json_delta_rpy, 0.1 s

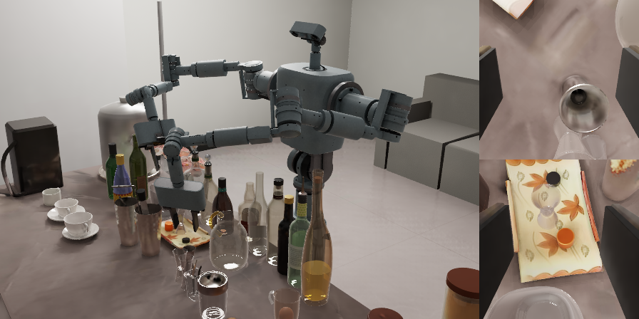R 522 -228 251, 9 61 -79, 99 -15 0, 47. L 601 80 155, -22 -19 -95, -64 77 -1, 61. Camera 1333 1480 958, -52 -78 -34, -83 56 0

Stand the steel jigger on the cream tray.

{"right": {"grip": 0.52}, "left": {"position": {"x": 5.1, "y": 10.7, "z": -0.1}, "rotation": {"roll": 0.3, "pitch": -0.2, "yaw": -1.5}}}
